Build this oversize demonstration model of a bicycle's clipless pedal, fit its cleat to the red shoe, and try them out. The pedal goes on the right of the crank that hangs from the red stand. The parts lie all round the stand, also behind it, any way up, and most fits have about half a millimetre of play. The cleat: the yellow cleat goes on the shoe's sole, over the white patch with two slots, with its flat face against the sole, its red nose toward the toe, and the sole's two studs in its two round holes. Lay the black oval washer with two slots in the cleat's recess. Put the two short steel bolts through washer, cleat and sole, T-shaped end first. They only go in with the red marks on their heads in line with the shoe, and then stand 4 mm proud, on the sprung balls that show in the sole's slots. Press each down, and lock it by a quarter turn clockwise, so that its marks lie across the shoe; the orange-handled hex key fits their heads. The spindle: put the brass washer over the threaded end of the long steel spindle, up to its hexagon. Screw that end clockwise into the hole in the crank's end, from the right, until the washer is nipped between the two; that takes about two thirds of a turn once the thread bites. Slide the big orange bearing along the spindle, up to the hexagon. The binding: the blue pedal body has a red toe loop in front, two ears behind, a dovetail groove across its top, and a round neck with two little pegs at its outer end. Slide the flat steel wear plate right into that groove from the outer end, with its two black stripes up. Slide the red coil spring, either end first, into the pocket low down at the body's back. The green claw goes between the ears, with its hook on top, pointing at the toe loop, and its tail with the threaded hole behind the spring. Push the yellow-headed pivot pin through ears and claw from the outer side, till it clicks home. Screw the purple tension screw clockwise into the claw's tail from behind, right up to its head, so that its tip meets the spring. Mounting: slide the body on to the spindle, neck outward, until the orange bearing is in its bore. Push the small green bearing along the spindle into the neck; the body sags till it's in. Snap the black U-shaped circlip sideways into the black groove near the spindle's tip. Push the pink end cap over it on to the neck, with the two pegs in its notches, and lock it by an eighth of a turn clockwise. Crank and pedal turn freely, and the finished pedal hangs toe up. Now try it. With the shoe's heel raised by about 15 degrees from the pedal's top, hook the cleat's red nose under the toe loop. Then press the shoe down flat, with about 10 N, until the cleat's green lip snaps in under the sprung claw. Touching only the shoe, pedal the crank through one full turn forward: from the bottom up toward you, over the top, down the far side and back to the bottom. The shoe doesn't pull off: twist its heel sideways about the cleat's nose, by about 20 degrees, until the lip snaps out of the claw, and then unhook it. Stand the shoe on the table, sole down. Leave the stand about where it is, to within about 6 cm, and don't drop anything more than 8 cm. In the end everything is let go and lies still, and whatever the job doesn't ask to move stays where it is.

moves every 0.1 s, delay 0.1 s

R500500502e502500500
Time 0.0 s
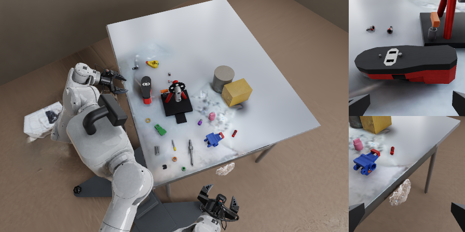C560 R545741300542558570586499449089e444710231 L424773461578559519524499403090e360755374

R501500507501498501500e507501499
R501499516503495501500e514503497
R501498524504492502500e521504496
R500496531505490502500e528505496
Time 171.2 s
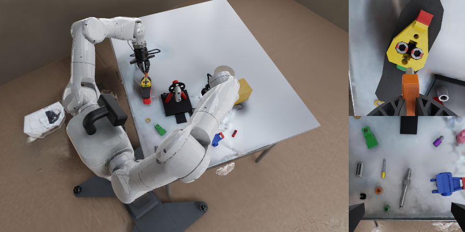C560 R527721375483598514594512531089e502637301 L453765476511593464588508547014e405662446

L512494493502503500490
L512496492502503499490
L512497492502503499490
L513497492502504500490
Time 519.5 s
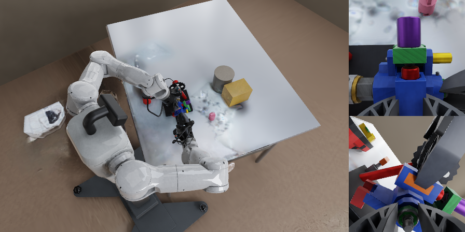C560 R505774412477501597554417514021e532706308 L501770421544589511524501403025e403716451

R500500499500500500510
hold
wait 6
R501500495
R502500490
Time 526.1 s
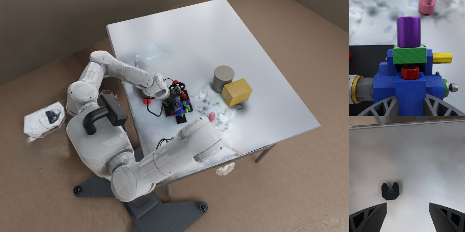C560 R487790350470595506479488597045e516654320 L501770421544589511524501403025e403716451

R498501496497499499500
R499501497498499499500
R499501497498499499500
R498501497497499499500
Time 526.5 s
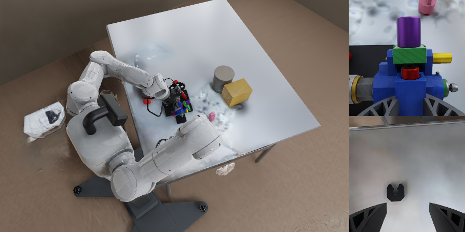C560 R487790349471596502477491597045e515653322 L501770421544589511524501403025e403716451

R498501497497499499500
R498501497498498499500
R499501498
R499501498498499499500
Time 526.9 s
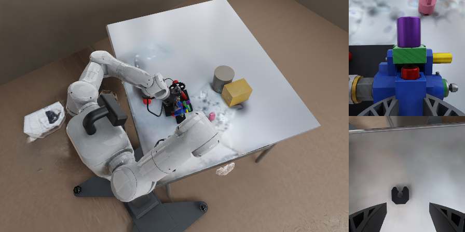C560 R486790348472596499476495597045e514653324 L501770421544589511524501403025e403716451

R499502497497499498500
R498502497498499498500
R498501497498499499500
R498501497497499499500
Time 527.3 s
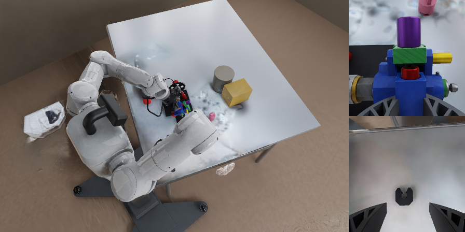C560 R486791346475597495474498597045e513653325 L501770421544589511524501403025e403716451

R499501498
hold
hold
hold
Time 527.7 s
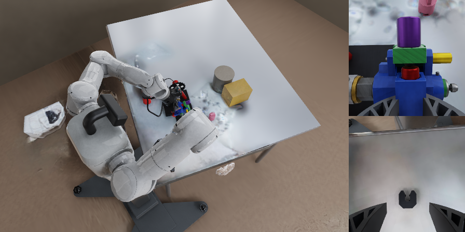C560 R485791346475597493474500596045e512653326 L501770421544589511524501403025e403716451

hold
R500501500
R499503500
R499503501
R499503501
R500503501
R499504501
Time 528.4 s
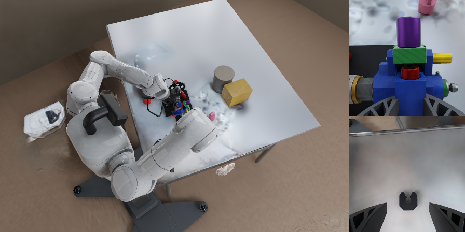C560 R485792345475597493474500596045e513654327 L501770421544589511524501403025e403716451

R500504501
R500502500
R500502500
R500503500
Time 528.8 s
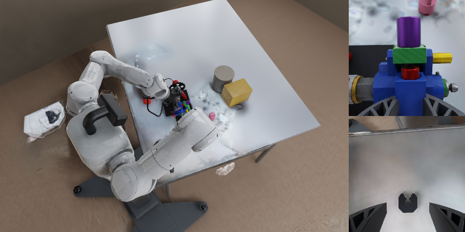C560 R484793345475597493474500597045e513655328 L501770421544589511524501403025e403716451

R499503500
R500503501
R500504501
R500504501
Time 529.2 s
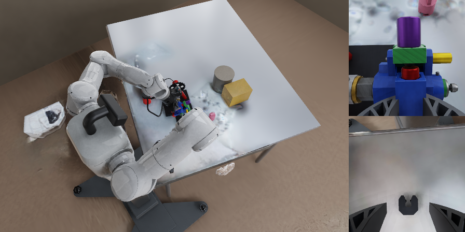C560 R484795345475597493474501597045e514657329 L501770421544589511524501403025e403716451

R499503500
R500502500
R500502500
R500503500
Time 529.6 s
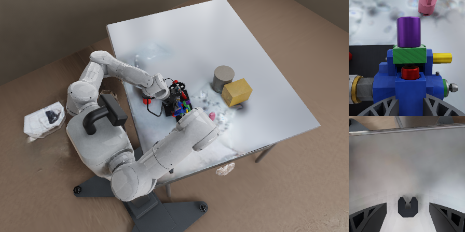C560 R484796345475597493474500597045e514658330 L501770421544589511524501403025e403716451

R500504500
R500504500
R500503500
R500503501
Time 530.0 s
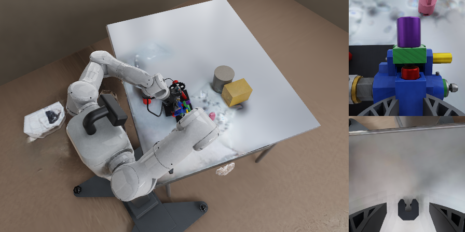C560 R483797345475597493474500597045e514659330 L501770421544589511524501403025e403716451

R500504501
R500503501
R499502500
R500503500
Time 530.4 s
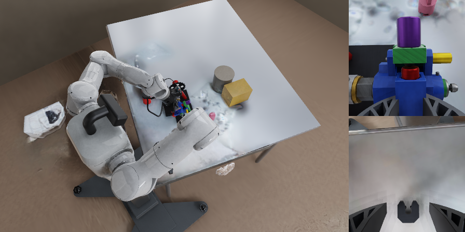C560 R483798345475597493474501597045e515660331 L501770421544589511524501403025e403716451

R499503500
R500503500
R500503501
R500504501
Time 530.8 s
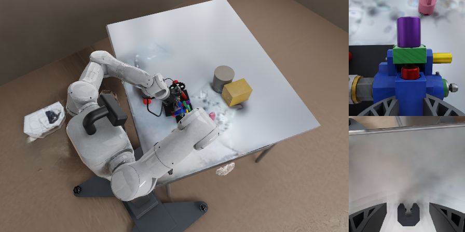C560 R483799345475597493474500597045e515661332 L501770421544589511524501403025e403716451

R500504500
R500502500
R500502501
R500502501
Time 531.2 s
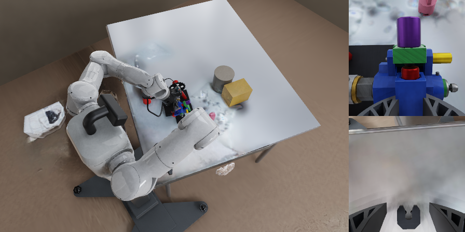C560 R483800345475597493474501596045e515662332 L501770421544589511524501403025e403716451

R500502501
hold
R501502501
R501502501
